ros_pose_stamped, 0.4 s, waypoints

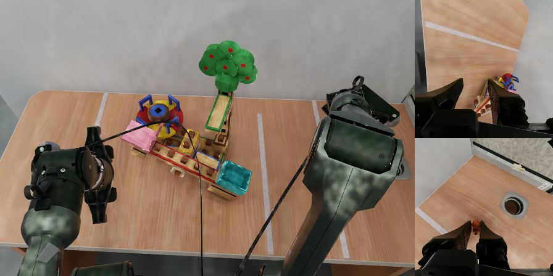R 386 -362 44, 30 -40 -87, -81 -58 -1, 16. L 193 186 142, 46 8 -88, 87 16 47, 50. Camera -112 -31 712, 58 3 -81, 6 -100 0
right_pose: {position: {x: 0.3861, y: -0.3622, z: 0.0437}, orientation: {x: 0.860, y: -0.441, z: 0.230, w: 0.114}}
right_gripper: {position: 0.0158}
left_pose: {position: {x: 0.1934, y: 0.1857, z: 0.1422}, orientation: {x: 0.621, y: 0.745, z: 0.186, w: 0.156}}
left_gripper: {position: 0.0496}

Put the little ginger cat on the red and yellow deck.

right_pose: {position: {x: 0.3332, y: -0.2778, z: 0.1740}, orientation: {x: 0.884, y: -0.381, z: 0.256, w: 0.087}}
right_gripper: {position: 0.0000}
left_pose: {position: {x: 0.1934, y: 0.1859, z: 0.1420}, orientation: {x: 0.622, y: 0.745, z: 0.186, w: 0.156}}
left_gripper: {position: 0.0501}
